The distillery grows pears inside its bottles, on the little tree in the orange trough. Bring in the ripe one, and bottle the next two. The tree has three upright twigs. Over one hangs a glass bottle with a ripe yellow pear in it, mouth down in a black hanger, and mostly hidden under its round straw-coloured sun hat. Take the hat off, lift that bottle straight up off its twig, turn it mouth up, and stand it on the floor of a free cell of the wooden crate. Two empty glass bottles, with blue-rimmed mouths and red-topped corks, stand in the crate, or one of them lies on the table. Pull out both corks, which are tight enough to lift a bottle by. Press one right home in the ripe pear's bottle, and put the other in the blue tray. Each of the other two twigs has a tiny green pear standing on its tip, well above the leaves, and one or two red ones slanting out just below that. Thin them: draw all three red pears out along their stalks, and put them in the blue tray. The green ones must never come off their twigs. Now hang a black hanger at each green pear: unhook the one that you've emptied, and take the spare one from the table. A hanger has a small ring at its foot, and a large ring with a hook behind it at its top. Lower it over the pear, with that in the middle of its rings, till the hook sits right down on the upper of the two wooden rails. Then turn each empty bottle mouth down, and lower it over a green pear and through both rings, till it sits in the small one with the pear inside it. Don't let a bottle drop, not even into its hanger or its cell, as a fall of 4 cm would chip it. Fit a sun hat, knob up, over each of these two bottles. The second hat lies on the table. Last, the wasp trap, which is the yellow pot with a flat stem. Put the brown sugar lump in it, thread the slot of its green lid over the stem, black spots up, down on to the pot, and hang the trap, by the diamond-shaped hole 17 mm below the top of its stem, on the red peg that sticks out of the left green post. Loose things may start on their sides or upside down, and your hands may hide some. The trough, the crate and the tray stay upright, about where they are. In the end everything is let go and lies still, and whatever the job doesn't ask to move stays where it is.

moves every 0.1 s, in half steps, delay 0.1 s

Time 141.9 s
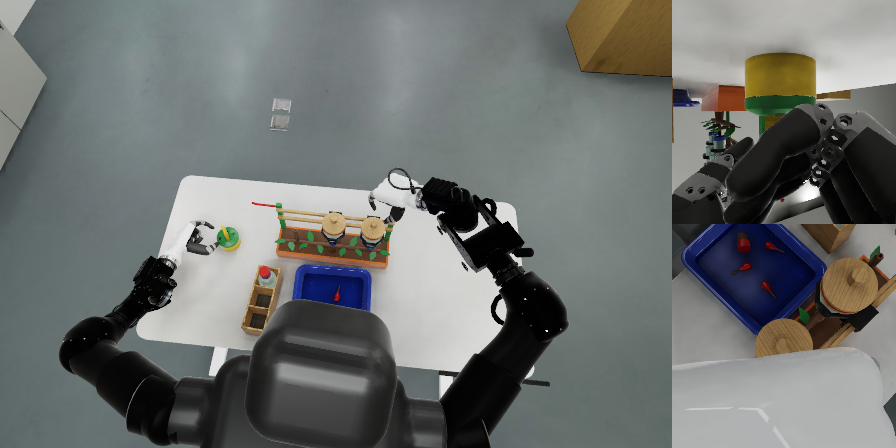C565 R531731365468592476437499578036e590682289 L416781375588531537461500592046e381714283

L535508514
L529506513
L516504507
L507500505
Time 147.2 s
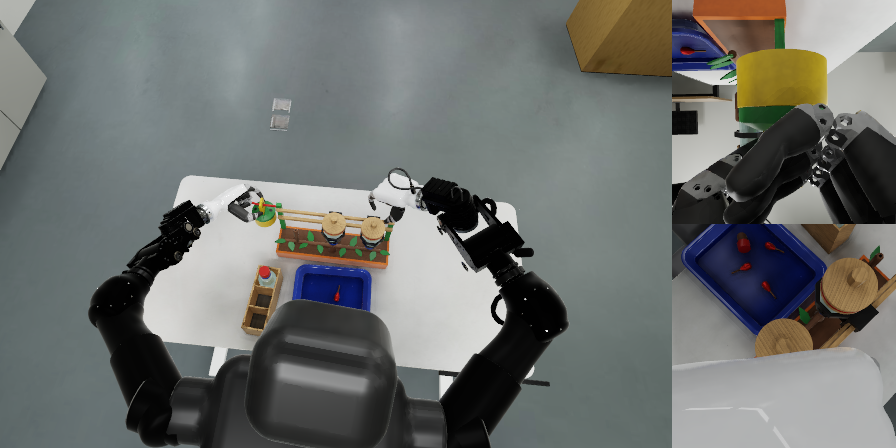C565 R531731365468592476437499578036e590682289 L452758386595530492508499600029e392706301

hold
hold
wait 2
L500500500500500500540
L498500500500500500540
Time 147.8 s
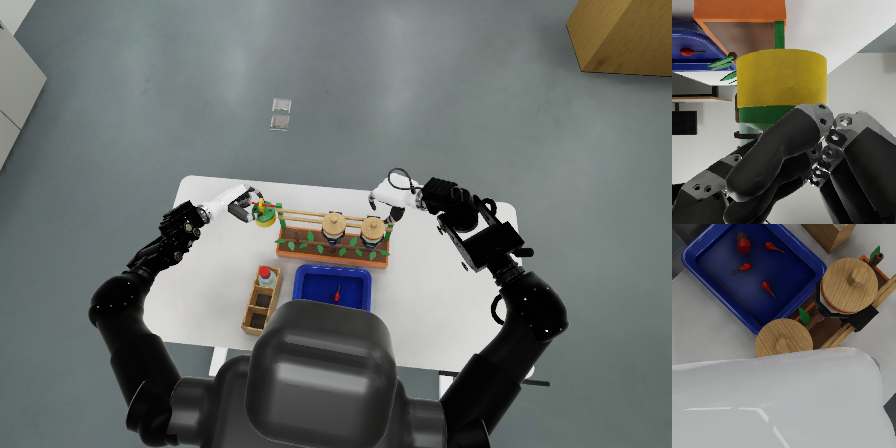C565 R531731365468592476437499578036e590682289 L451758386595531493508499600030e392706301

L498500500500500500540
L498500500500500500534
L486496501500500500525
L472492501500500500510
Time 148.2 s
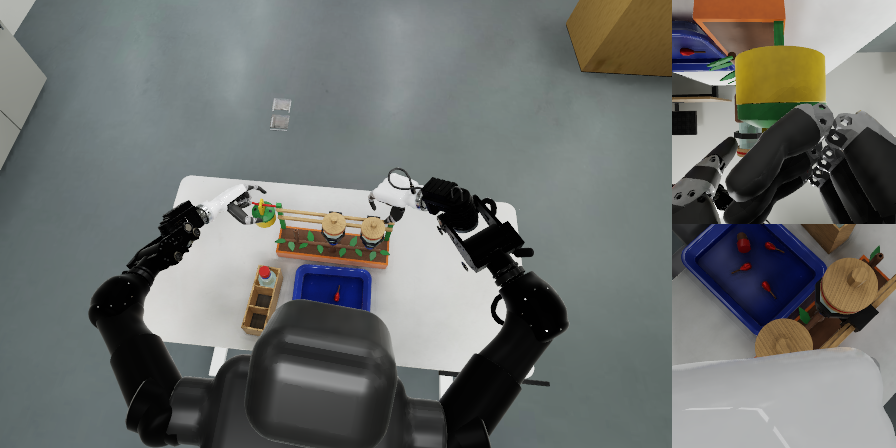C565 R531731365468592476437499578036e590682289 L451758386595530493508499600083e392706301

L452484503
L442478503
L436468497
L439460491
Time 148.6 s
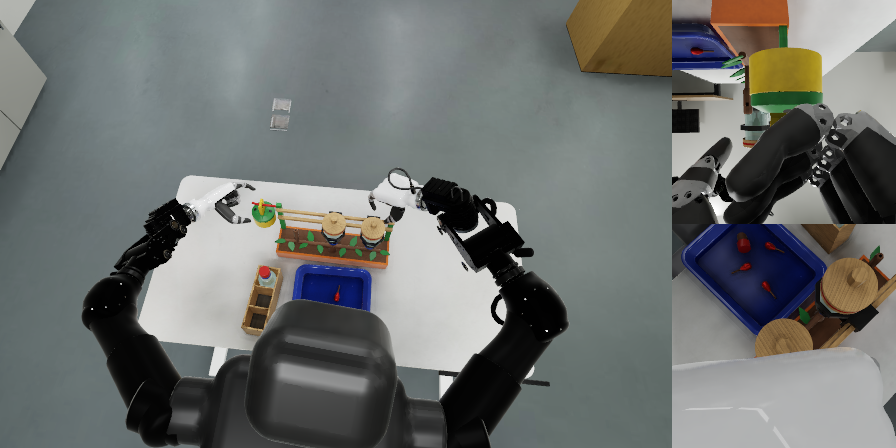C565 R531731365468592476437499578036e590682289 L441754385595530492508499600087e389704299

L453464490
L468474492
L487484494
L496492499
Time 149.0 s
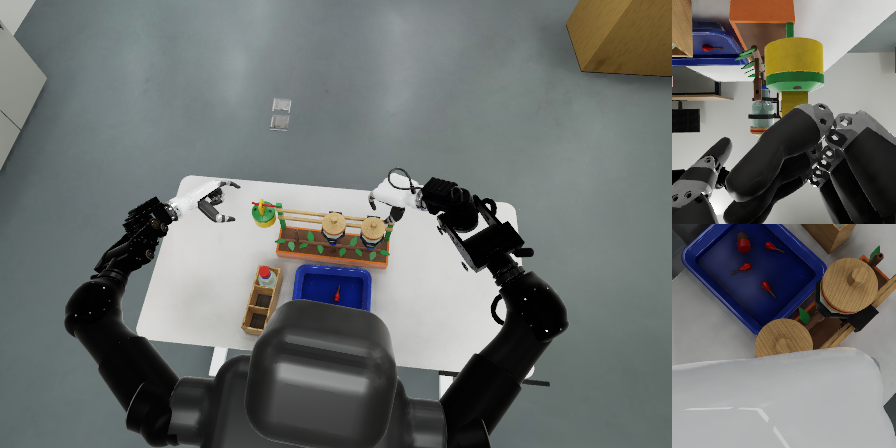C565 R531731365468592476437499578036e590682289 L434750384595531493508499600087e385700296

hold
hold
hold
hold
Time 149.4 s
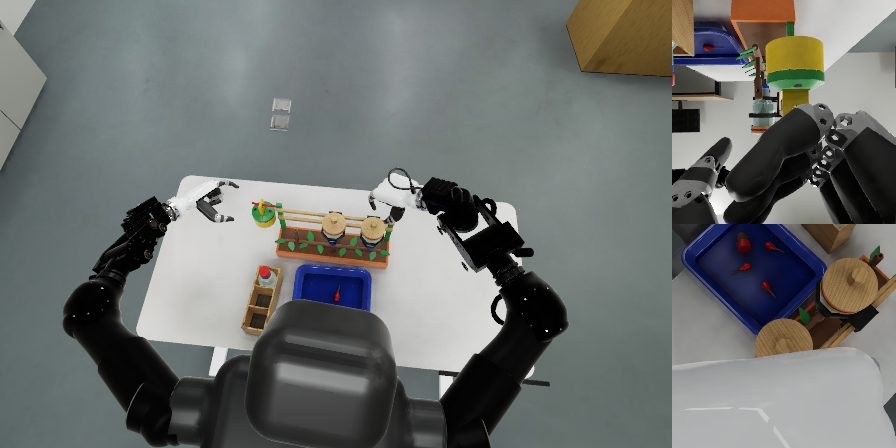C565 R531731365468592476437499578036e590682289 L434749383595531493508499600087e385700296

hold
hold
hold
hold
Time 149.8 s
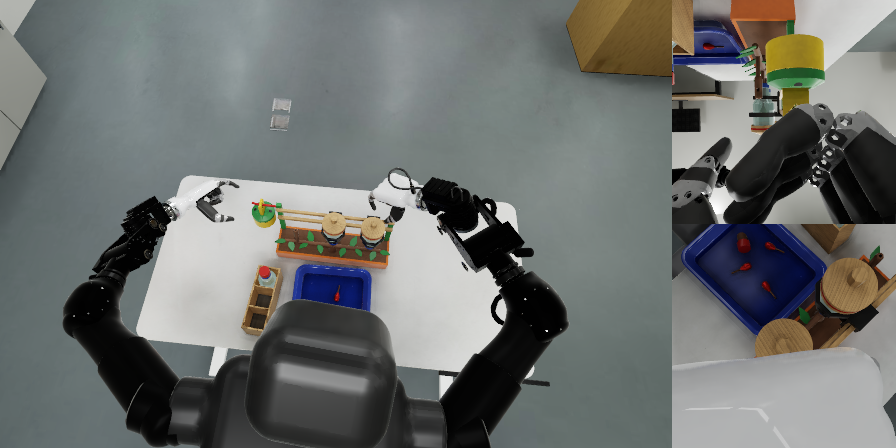C565 R531731365468592476437499578036e590682289 L434749384595531493508499600087e385700296

hold
hold
hold
hold
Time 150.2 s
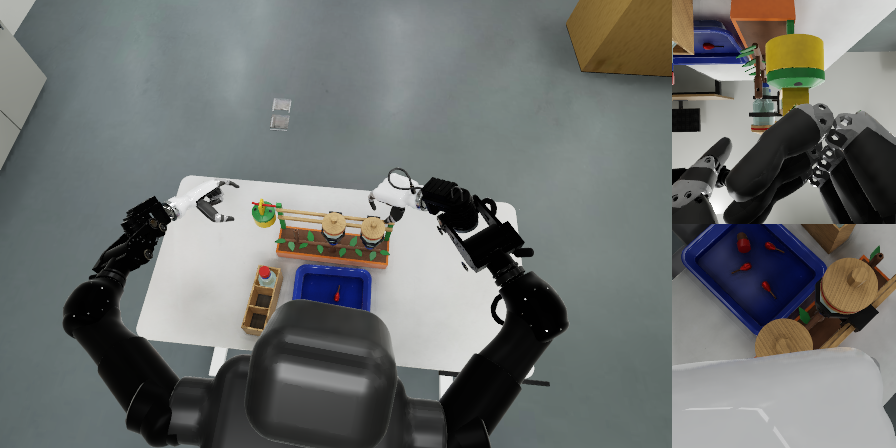C565 R531731365468592476437499578036e590682289 L434749384595531493508499600087e385700296

done
